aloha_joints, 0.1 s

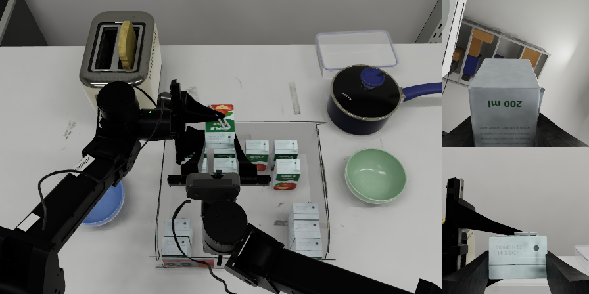R joints 62 100 71 34 59 -5, 353 15 269, 100 -2 8, -2 -100 1, 50. L joints -18 104 80 28 72 -111, 388 14 263, -2 -100 -1, 36 -1 93, 35. Camera -24 6 898, 50 1 -87, 0 -100 -1
[-0.308, 1.807, 1.392, 0.488, 1.263, -1.941, 0.40, 1.076, 1.744, 1.231, 0.597, 1.035, -0.092, 0.57]

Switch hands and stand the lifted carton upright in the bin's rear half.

[-0.308, 1.807, 1.391, 0.493, 1.264, -1.952, 0.84, 1.073, 1.744, 1.238, 0.585, 1.025, -0.081, 0.45]
